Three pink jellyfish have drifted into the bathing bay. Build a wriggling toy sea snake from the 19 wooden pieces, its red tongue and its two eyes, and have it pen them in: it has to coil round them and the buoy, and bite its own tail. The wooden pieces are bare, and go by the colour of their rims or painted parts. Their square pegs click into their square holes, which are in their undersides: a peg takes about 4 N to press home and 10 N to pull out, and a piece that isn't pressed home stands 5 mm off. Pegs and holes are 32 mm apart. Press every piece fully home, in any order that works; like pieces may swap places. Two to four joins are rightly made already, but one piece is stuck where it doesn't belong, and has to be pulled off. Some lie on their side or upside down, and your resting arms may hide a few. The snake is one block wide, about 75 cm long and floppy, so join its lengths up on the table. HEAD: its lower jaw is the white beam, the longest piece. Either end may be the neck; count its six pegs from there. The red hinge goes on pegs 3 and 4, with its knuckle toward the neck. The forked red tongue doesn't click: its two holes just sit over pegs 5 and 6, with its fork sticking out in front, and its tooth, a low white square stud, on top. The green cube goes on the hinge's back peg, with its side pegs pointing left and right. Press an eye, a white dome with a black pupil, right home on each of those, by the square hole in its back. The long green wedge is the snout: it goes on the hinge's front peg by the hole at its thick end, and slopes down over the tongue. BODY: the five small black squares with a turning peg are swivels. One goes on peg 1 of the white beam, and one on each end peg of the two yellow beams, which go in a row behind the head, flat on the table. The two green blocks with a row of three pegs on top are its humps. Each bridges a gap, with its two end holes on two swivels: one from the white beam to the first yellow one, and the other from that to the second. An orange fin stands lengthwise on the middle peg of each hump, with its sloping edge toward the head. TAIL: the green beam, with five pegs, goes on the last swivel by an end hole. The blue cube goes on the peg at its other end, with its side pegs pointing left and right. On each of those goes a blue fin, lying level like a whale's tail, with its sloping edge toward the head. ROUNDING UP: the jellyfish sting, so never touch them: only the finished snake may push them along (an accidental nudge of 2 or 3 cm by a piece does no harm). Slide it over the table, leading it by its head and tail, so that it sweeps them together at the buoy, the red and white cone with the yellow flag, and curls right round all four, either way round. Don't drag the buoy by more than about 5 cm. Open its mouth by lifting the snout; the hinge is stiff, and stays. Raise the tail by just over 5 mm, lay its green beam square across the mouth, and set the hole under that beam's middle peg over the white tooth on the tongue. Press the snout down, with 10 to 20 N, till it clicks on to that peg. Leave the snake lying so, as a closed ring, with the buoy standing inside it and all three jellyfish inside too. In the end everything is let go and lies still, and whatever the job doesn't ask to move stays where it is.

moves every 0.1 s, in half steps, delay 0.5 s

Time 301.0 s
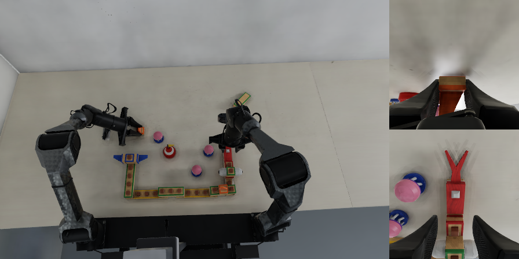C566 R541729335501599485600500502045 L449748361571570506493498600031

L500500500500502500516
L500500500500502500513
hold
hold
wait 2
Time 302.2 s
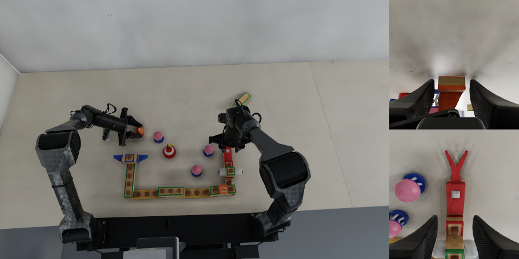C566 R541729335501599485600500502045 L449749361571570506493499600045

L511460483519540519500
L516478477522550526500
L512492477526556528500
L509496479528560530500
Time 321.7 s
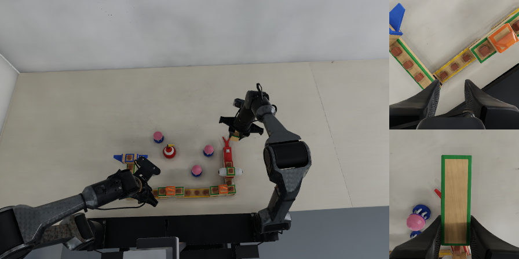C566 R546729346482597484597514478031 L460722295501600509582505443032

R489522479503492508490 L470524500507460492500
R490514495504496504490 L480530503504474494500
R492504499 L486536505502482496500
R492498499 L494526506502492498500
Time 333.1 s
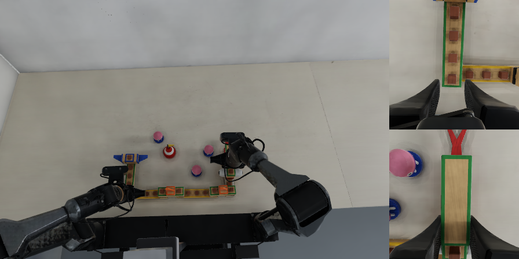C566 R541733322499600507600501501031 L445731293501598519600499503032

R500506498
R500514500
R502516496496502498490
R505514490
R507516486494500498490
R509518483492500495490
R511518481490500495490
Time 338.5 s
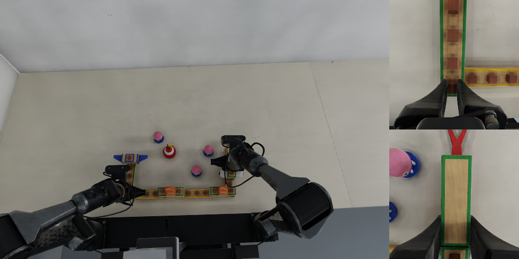C566 R542734321499599515600501499031 L445738294502599514600498500013

R496492504506496500490 L501494514502502500490
R489494507502494500490 L500494524502504500490
R481492511502490500490 L502496536502510500490
R473492514502488500490 L503498544502512500490
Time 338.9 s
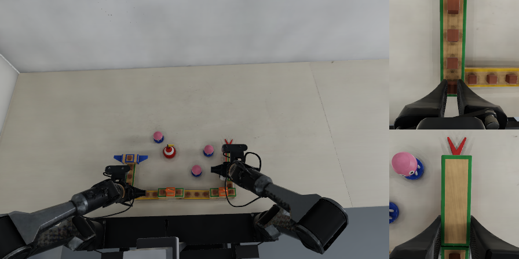C566 R542732318499593536600501499031 L445738294502599514600498500013

R464492522504484500490 L504500556500516500490
R458492527504482500490 L506500565500518500490
R454492531504480502490 L511498575502518498490
R450492535504480502490 L515498579504518496490
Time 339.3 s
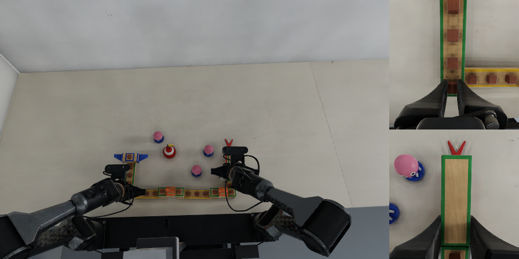C566 R542732318499592539600501499031 L445737296502599514600498499013

R443490536504480504490 L517496581504516496490
R439490538504482506490 L519496583504514496490
R437490538503482508490 L520496584504512496490
R435490540505484510490 L523496582504510496490
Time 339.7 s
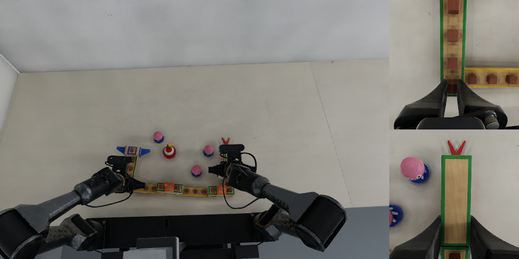C566 R539732320499592538600500503031 L444737303501599512600500490013

R435490542505484512490 L521498580504510496490
R433488542505486512490 L519498577502508496490
R433488544503486510490 L519498577502508496490
R435488544503486510490 L519498577502508498490
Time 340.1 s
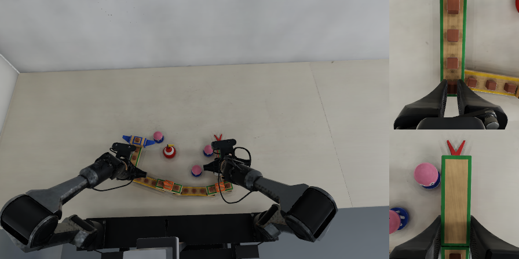C566 R535732324498593538599496513031 L445737314502599512598500481013

R437488544505484508490 L521498578502508498490
R439488544505484508490 L521496576502508498490
R437488546505484508490 L521496576502510498490
R437488548503484508490 L521496576502510498490
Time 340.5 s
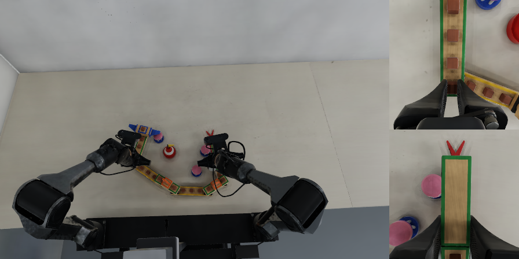C566 R528732330495593537598497520031 L448737326504599513597499476013

R437486550505484508490 L521498576502512496490
R437486550505484508490 L521496576502514496490
R436486552506484506490 L523496574504518496490
R436486554506482506490 L525496574506522496490
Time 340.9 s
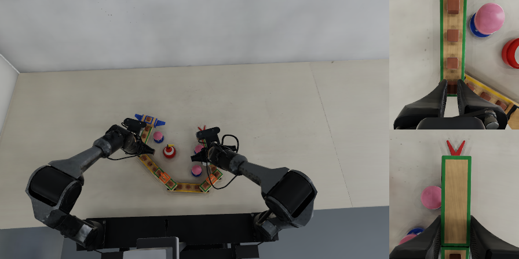C566 R522732335492593536597498526031 L451737337504599512596499471013

R438486554504482506490 L525496574506526496490
R440486554504482506490 L525494574506530496490
R443486550504482504490 L523492570506534496490
R447486547506482504490 L522492564506536496490
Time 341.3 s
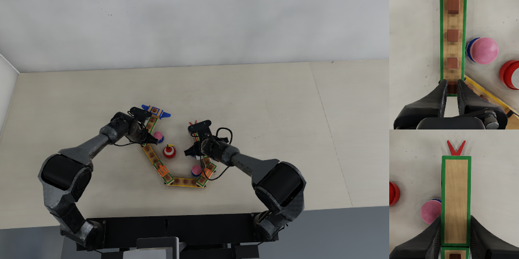C566 R514733341488593536594499533031 L454737348506599512593499464013

R451486543506484504490 L520492557506536494490
R455486539504484504490 L518492553506536494490
R457486537504484504490 L517492547506534494490
R462486534504486504490 L517492545506534496490
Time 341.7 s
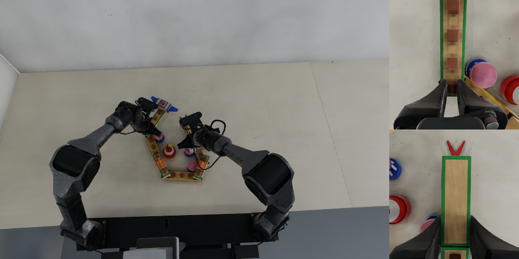C566 R506733349484593534591500542031 L458738359508599512586499450013

R466486530504488504490 L515490541506530496490
R468486526506488504490 L513490539504526496490
R472484522506490504490 L510490533504522496490
R475486520506492504490 L508492529504518496490
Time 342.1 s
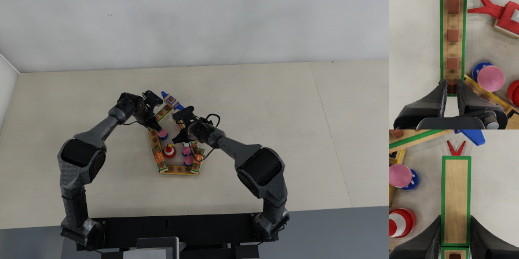C566 R500733354481593533587500549031 L461738366512599510574498433013

R479486517504494504490 L507492522504510496490
R483486515504496504490 L505492518504504496490
R485486511506498504490 L503492514504500494490
R485486511506498504490 L503490514504498494490
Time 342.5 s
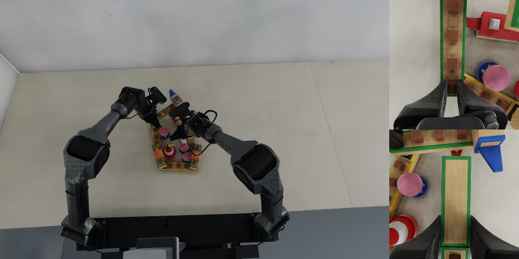C566 R497733358479593531584501554031 L463738371514599508561498421013

R485486511506498504490 L503490514504498494490
R485486511506498504490 L503492514504498496490
R485486511506498504490 L503492512504498496490
R487486509504498504490 L503494510
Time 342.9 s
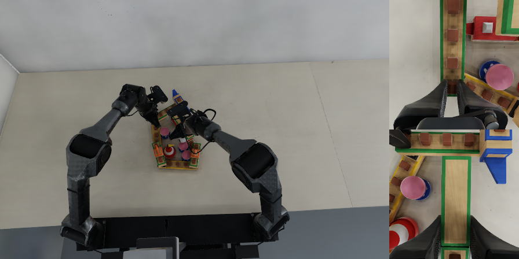C566 R496733359479593530583501556031 L464738372514599507555498417013

R489488507 L502496506
R492488505 L502498506
R494490502 L502498504
R496492502
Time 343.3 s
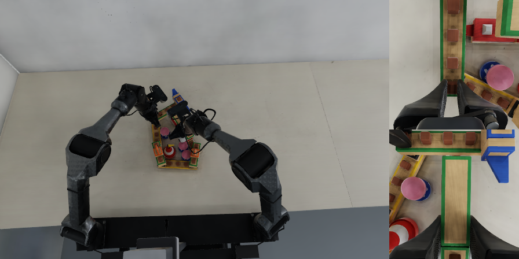C566 R495733359478593531583501556031 L464737373515599507556497417013

R498492502
R498494502
R498494500
R498494500
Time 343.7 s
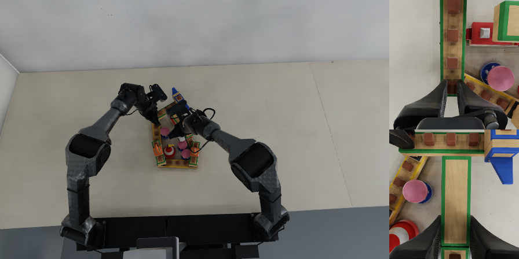C566 R495732360478592531582501557031 L464737374516598508556498417013

R500496500
R500496500
R500496500
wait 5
R500504500
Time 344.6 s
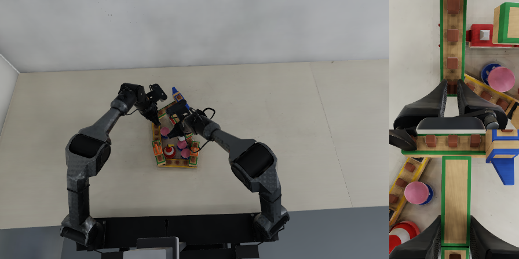C566 R494732360477592532582501557031 L464737374516598509556498417013

R500504500500500500516
R500502500500500500516
R500502500500500500513
R504512494
R509520493494500496500
R509520493494500496500
R509518493494500496500
R509518493494500496500
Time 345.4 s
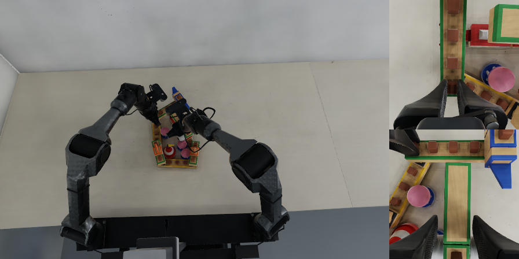C566 R493730361475591533582501557045 L464737374516598509556498417013

R513496487496500496500
R517474481
R534450470
R546430465
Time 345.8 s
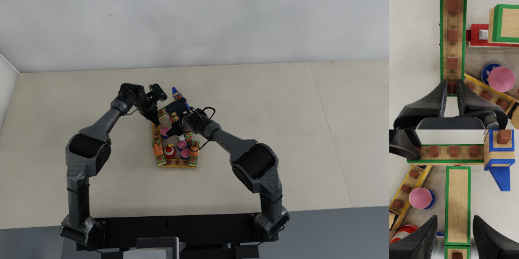C566 R493729361475591534582502557046 L464737374516598509556498417013

R561432462
R569440460
R565454462
R556462466
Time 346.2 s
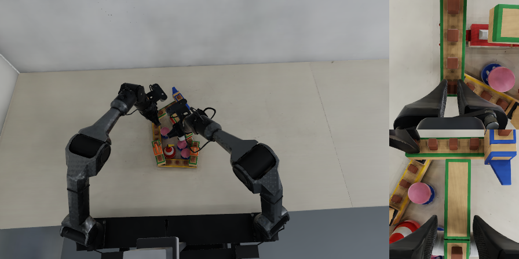C566 R495729359476592532582502557046 L464737374516598509556498417013

R546470471
R538476474
R525486482
R515492489
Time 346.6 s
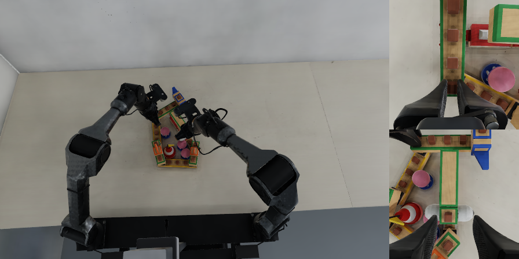C566 R503718353476591532582502557046 L464737374516598509556498417013

R508496495
R506496496
R506496498
R506494498
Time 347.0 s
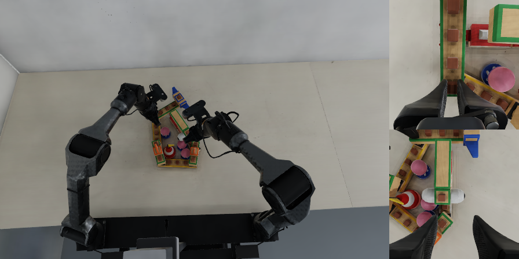C566 R510713349476592532582502557046 L464737374516598509556498417013

R504496498
hold
hold
hold
L511500491
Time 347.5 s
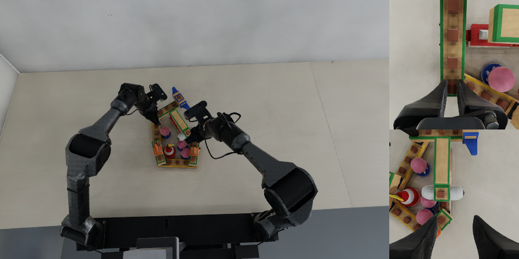C566 R511713348476592532582502557046 L464737374516598509556498417013

L519500481502500498490
L524500478
L530498474
L532498472
L530500470
L528500472
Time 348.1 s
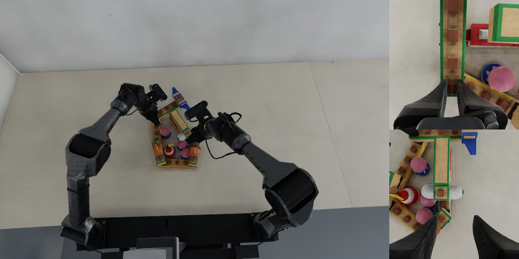C566 R512713348476592532582502557046 L464737373516598509556498417013

L528500472
L519500481
L511500489
L504500496
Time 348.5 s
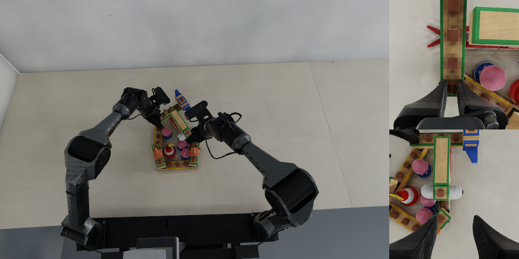C566 R512713348476592532582502557046 L468737370517598510556499417013

hold
hold
hold
hold
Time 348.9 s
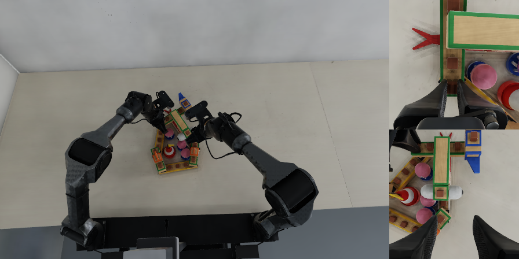C566 R512713348476592532582502557046 L472737366517598509556498417013

hold
hold
hold
hold
L494502500
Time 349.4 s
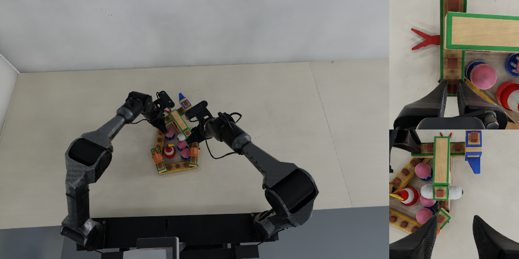C566 R512713348476592532582502557046 L472737366517598510557498418013

L492502501
L492502501
L492502503
L494504504
L494506502
L496508502498502502490
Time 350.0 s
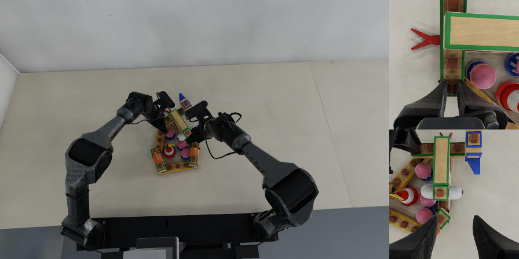C566 R512713348476592532582502557046 L472737366517598510557498418013

L498508500496502504490
L498510500494502506490
L498514502493502508490
L498512500496500506490
L498510500
L498508500
L498508500
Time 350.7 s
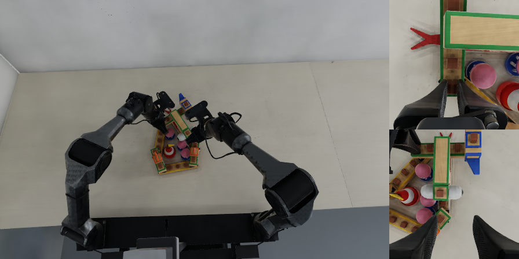C566 R512713348476592532582502557046 L472737366517598509556499417013

L498508500
L498508500
L498506500
L498504500
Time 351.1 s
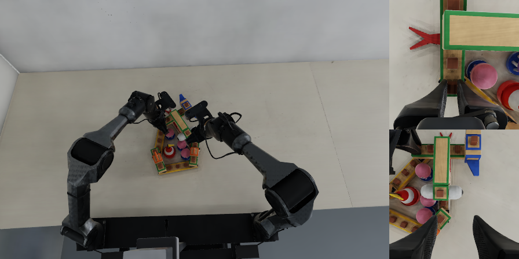C566 R512713348476592532582502557046 L472737366514599508556499417013

L498504500
L498504500
L498504500
L500502500
L500500500
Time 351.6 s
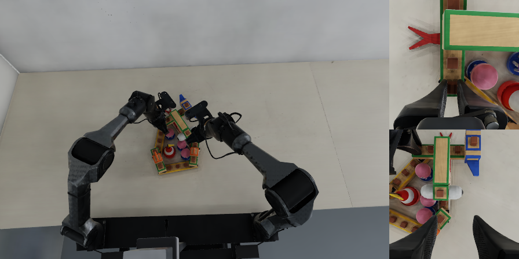C566 R512713348476592532582502557046 L472738366514599508556499417013

L500500500500500500514
L500500500502500500514
L500500500502500500511
hold
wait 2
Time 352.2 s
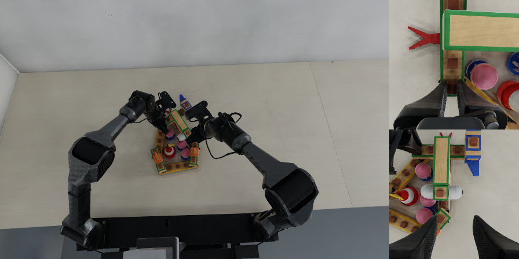C566 R512713348476592532582502557046 L472738366514599507556498417014

hold
hold
hold
L500476500
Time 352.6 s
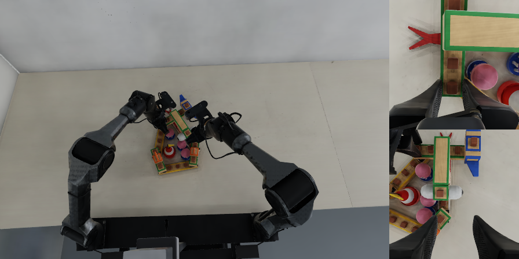C566 R512713348476592532582502557046 L472738366514599508556498417026

L502454500
L495436490506500498500
L487424477512500499500
L477442456520500497500
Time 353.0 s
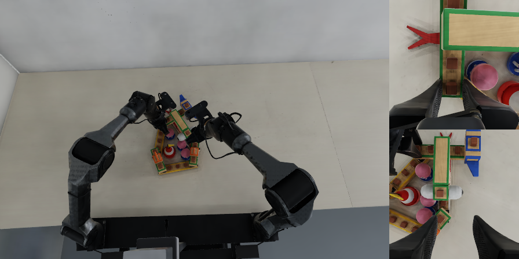C566 R512713348476592532582502557046 L472738366514599508556498417026

L470462444528500496500
R487498511498498498463 L466480436530500494500
R474498522496498498463 L464484433532502494500
R457498539494498496478 L468486438530502494500
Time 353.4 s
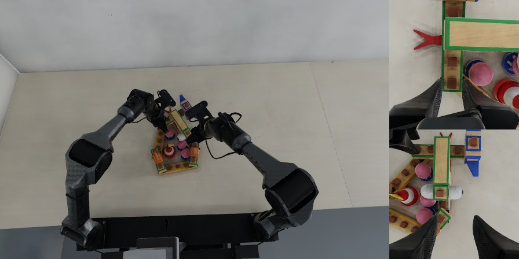C566 R512713348476592532582502557046 L472732365515598510556500417026

R447502549494500496500 L472490444528502494500
R436508558492500493500 L479492453522502493500
R428514565490500493500 L483494461518502493500
R430520563491500491500 L486496469516502495500
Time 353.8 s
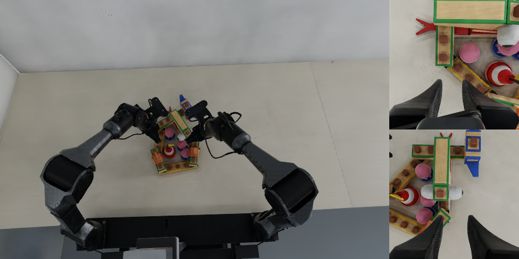C566 R511712349476592532582502557022 L466726355516596523556511418026

R434526558491502491500 L488496473514502497500
R445528544491502491500 L493496485508502497500
R454530535492502493500 L498496496
R462532526492502493500 L500496502
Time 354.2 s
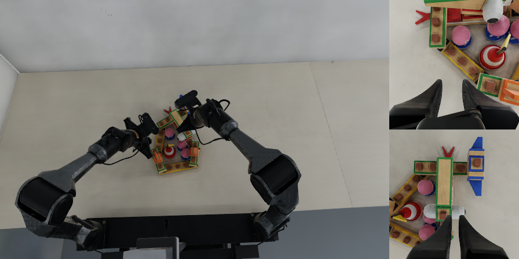C566 R502712358478593529582502557010 L461725344519591536555520419026

R469532520494502494500 L500496504
R479536513496500496500 L500496502
R485538507 L500496502
R492528503
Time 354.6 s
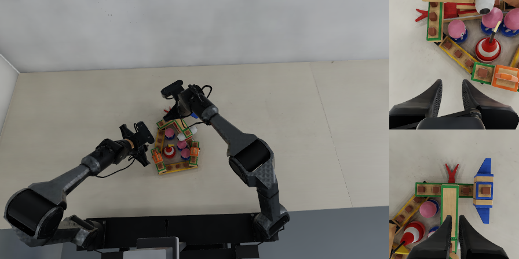C566 R492715368481595524583502556010 L459725340521589541555524420026

R492516503
R492508503
R492508501
R492508501
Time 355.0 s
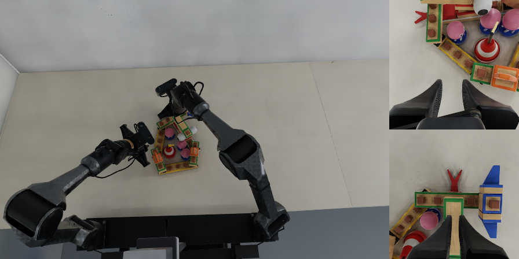C566 R488721371484596521583502556010 L459724339522588542554525419026

R492508501
R494508502
R498506502
hold
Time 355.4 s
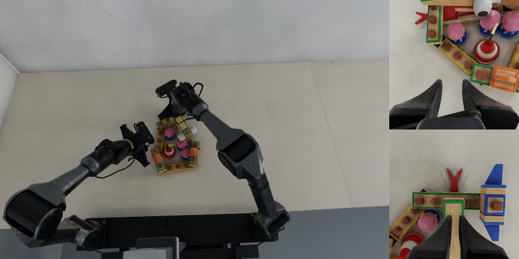C566 R488722371484597520583502556010 L460724339522588542554525420026

hold
hold
hold
R498510502
